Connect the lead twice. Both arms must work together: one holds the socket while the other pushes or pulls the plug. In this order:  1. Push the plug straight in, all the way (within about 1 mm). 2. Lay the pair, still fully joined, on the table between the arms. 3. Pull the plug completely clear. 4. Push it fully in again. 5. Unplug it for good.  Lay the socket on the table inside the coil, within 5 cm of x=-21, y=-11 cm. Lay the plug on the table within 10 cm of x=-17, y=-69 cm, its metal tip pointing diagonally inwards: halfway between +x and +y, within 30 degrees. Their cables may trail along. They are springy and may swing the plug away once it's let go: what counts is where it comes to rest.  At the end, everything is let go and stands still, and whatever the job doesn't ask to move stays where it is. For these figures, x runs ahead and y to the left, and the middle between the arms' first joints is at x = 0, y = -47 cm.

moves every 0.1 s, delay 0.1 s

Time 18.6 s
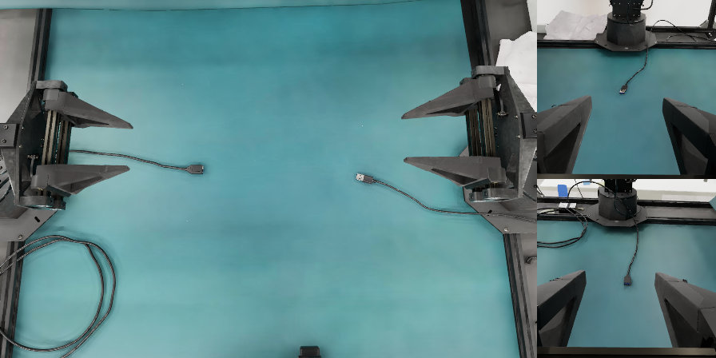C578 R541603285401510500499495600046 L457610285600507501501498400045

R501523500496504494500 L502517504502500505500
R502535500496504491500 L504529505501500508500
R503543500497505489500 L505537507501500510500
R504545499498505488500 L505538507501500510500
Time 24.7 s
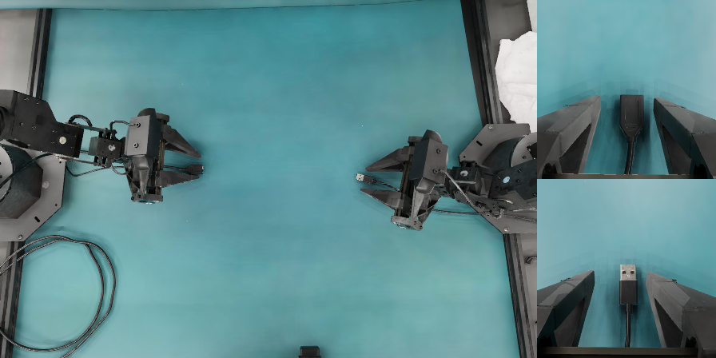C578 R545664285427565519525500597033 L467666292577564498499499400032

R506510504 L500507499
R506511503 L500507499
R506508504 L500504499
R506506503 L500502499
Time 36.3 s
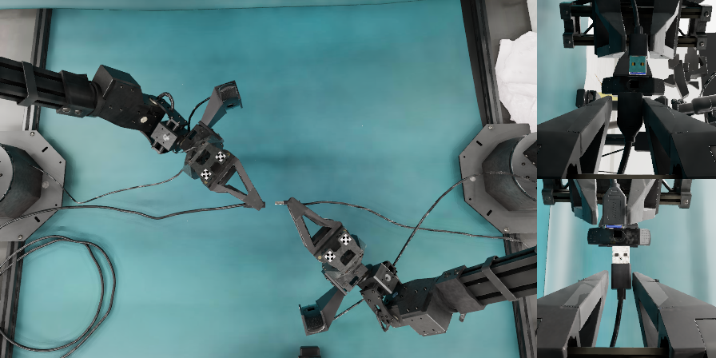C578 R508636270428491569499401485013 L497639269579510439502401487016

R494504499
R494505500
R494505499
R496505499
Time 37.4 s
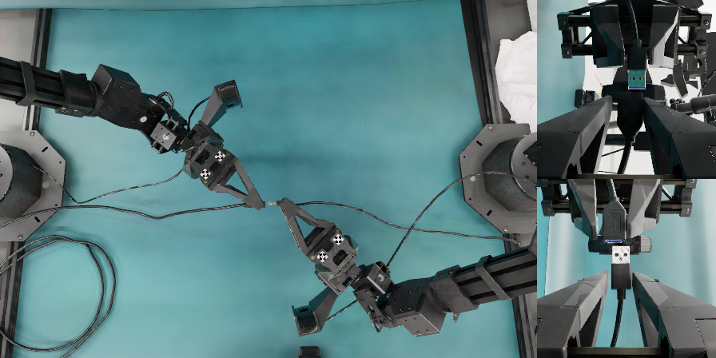C578 R506635270428491569499401486013 L497638269579510439502401487016

R500504500
R500502500
hold
hold
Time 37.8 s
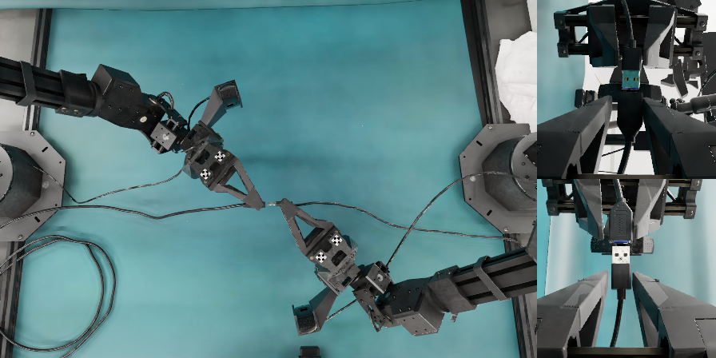C578 R506636270428491569498401485013 L497638269579510439502401487016

hold
R500500500
R499501499
R498501499
R497500499
R496500500
R496500500
R496500500
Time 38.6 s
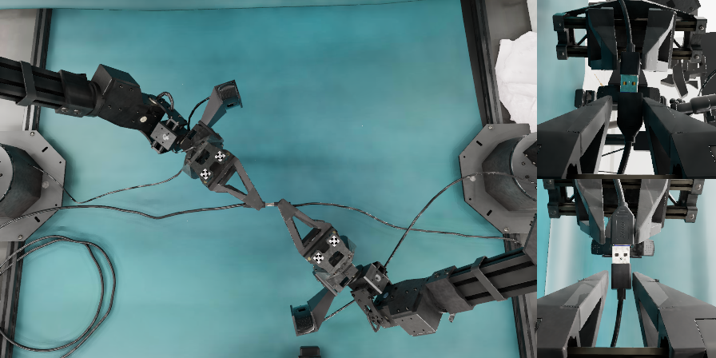C578 R505637270428491569497401485013 L497638269579510439502401487016

R496500500
R497500500
hold
hold
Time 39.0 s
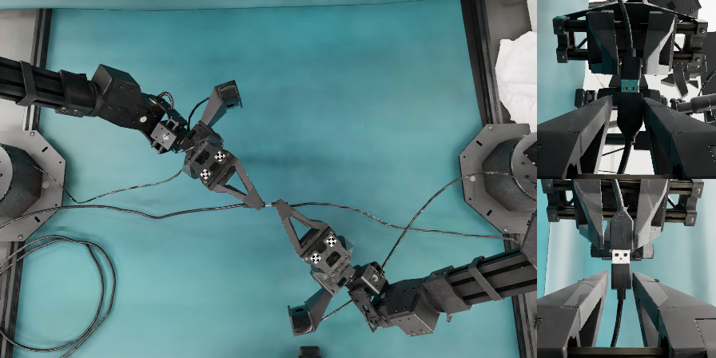C578 R504636269428491569498401485013 L497638269579510439502401487016

hold
R497499500 L501500500
R496499500 L502500499
R494498501 L503499500
R494498501 L504498501
R492498501 L506498501
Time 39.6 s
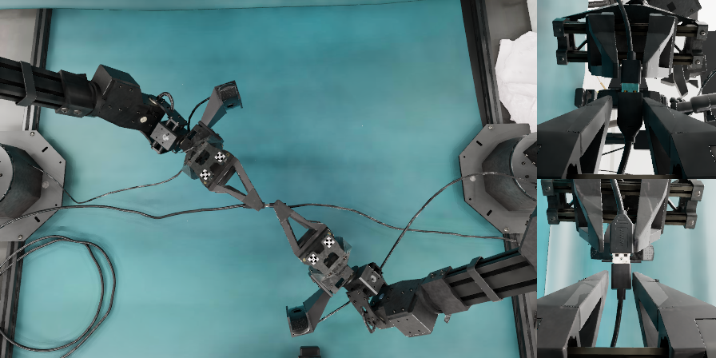C578 R503636269428491569497401484013 L497638269579510439502401487016

R493497500 L506497501
R491497501 L507497501
R490496501 L508496502
R492496502 L508497502
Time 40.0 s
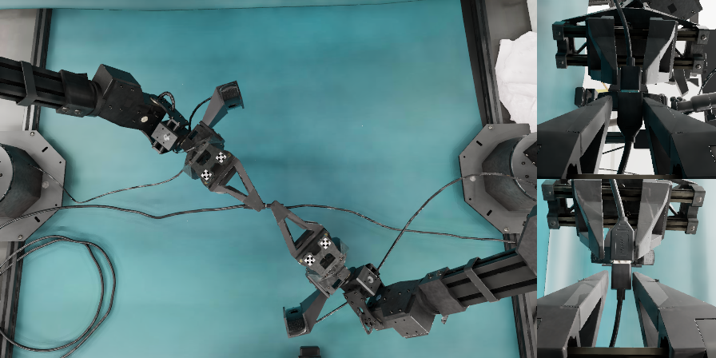C578 R502636269428491569497401484013 L497638269578510438502401486016

R493496503 L508496503
R493496503 L508496503
R493496503 L508496503
R493496503 L508496503
R493496503 L508496503
R493496503 L508496503
R493496503 L508496503
R495497503499499501528 L506497503
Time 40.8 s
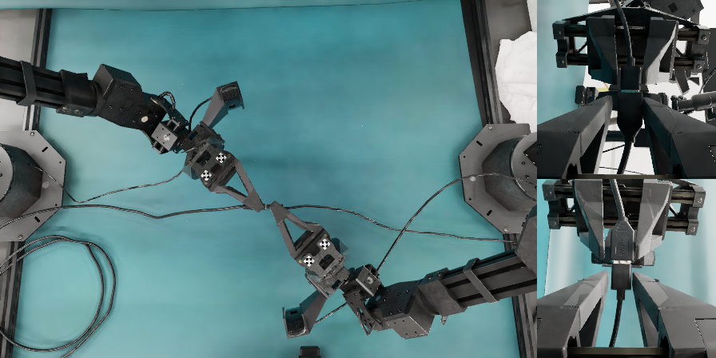C578 R502637269428491569497401484013 L497638268578511438503401486016

R497498503499499501528 L504498503
R500499503499500501522 L501500503
R505500500499500501505 L495504501
R511501485 L495503499
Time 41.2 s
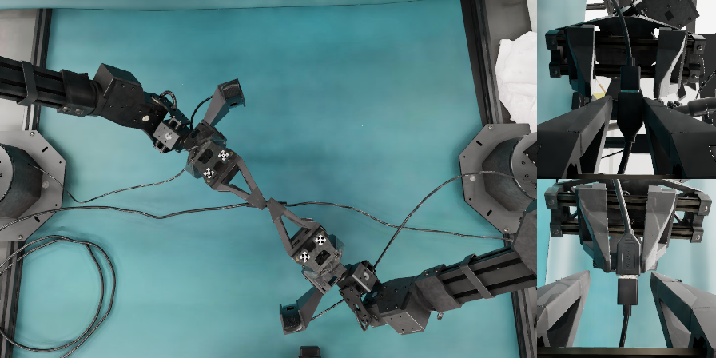C578 R501637270428492569496401484040 L498637269579509439501401487016

R517503471 L496504499
R515502472 L497503499
R509501480492498501500 L497509498507500501490
R504501494484498500500 L497515497514500502490
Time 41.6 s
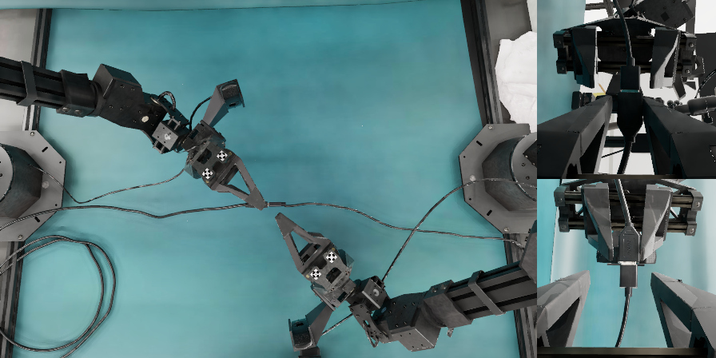C578 R504638264428493569496401486040 L498638269579510439501401486016

R501501499477498500500 L496519496518499503490
R501498500475498501500 L496519494519499502490
R502499502475498500500 L496520494520499502490
R502501504475498500500 L496520495520499503490
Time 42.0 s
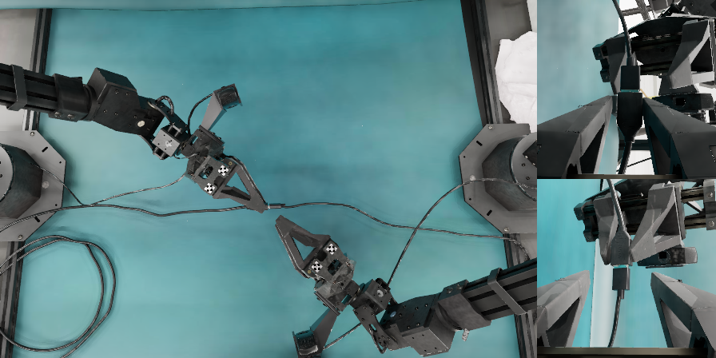C578 R504640263426510567495401509040 L498643269580523444503406466016

R501502505475498500500 L496519496520499503490
R502503506476498499500 L496518496519499503490
R501504505476498499500 L496518497519499503490
R501505506475499499500 L496518497520499503490
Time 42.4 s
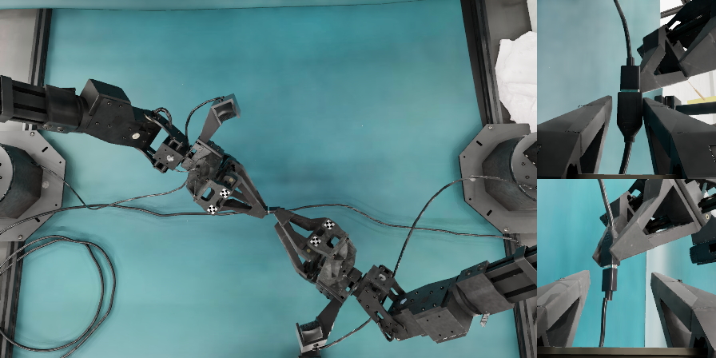C578 R504643265425532558493409540040 L498649269580538454506418443016

R501505505475498500500 L496519497520499504490
R501506505475498500500 L496518497519499504490
R501506505476498499500 L496518497519498503490
R501506505476498499500 L496517498519498503490
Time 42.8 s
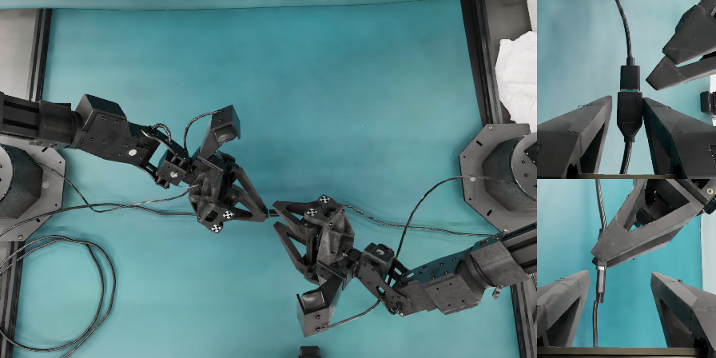C578 R503646266425548545491424565040 L498654268580549466509435425016

R501506504476498499500 L495517498519498504490
R501507504476498499500 L495517499519498504490
R501507503476497499500 L495516499519498504490
R501508503476497499500 L496516499518498504490
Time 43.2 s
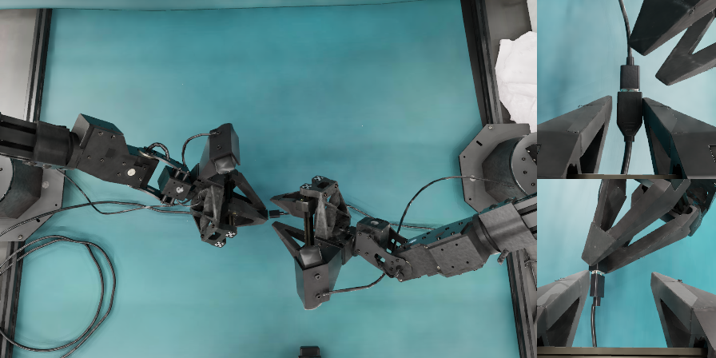C578 R502649268425558530488443581040 L498658269580557479511453413016

R502508502476498499500 L496516498517497504490
R502508501477497499500 L497518499517497504490
R502507500477497499500 L497519499516496504490
R503507500478496498500 L498518500516496504490
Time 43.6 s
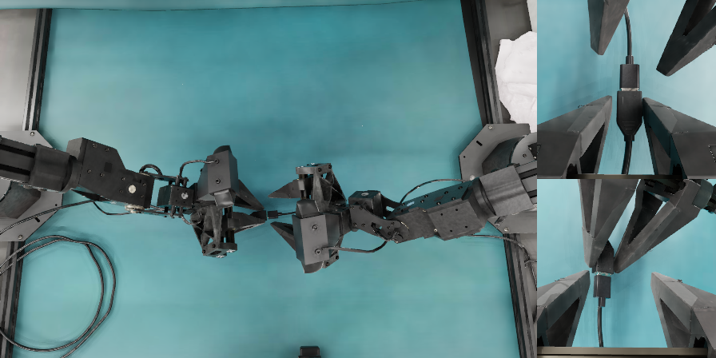C578 R502652269424565510487470594040 L497661269579562494512476404016

R502505499482496499500 L498517500516496504490
R504504499488496498500 L499512500510496503490
R503503498491495499500 L499512500510496502490
R504504498491496499500 L499509500507498501490
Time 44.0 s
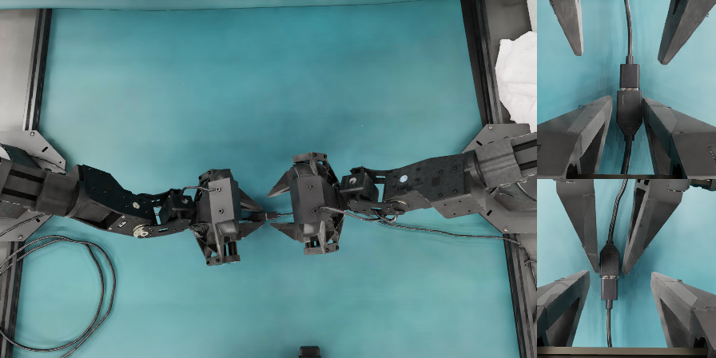C578 R502654269425566494486493599040 L497664269577563508515494401016

R504507498495496500500 L499510499504499501490
R504510499500496500500 L499509498
R503511498501497500500 L499510499
R503512498 L499509498
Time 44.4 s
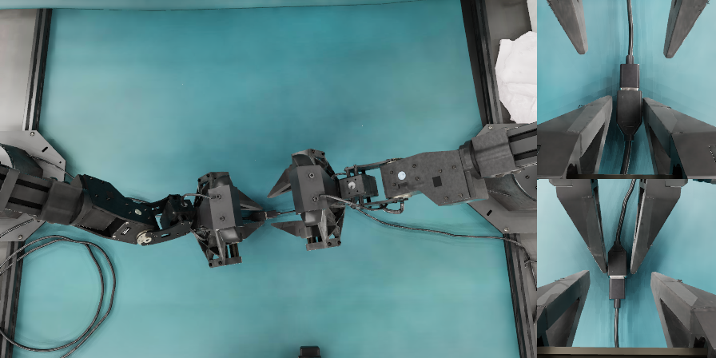C578 R502655269425566488483499598040 L497665269576563513518499402016

R503512499 L500509499
R503512500 L500509498
R503510499 L499508498
R503507499 L499507499501501501527
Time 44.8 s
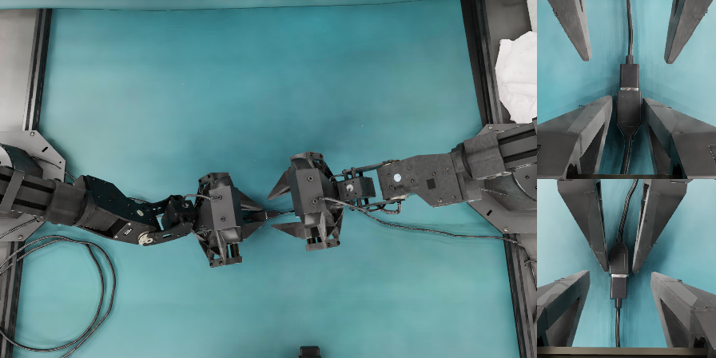C578 R502658269426566487481498598040 L497667270576563513518499402016

R503505499 L499506498501502501527
R503504499 L499506498500502501522
R503503499 L499506498500501501505
R503504499 L498506499
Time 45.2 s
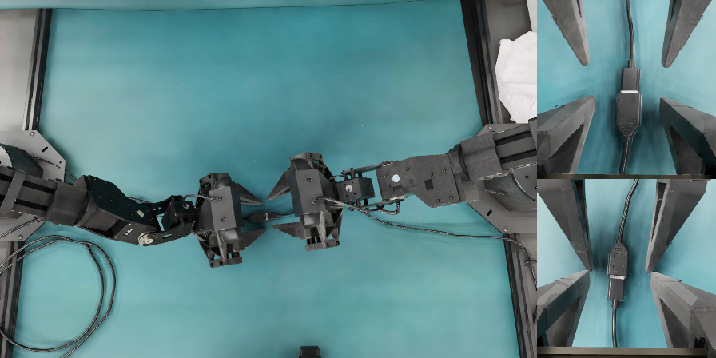C578 R502659269426565487482498598040 L497667269577563513517499402041

R503504499 L498507499
R503504499 L498507499
R503503499 L498507499
R503503499 L498506499
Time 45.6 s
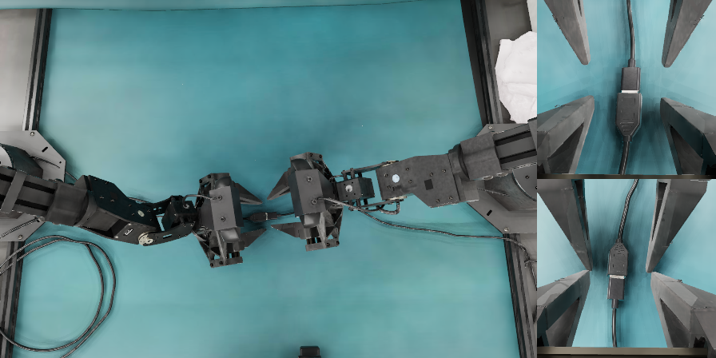C578 R502659269426566487482498598040 L497667269577563513518498402041

R503503499 L498506499
R502502499 L498506499
R502502499 L498506499
R502502499 L498506499
R502502499 L498505499
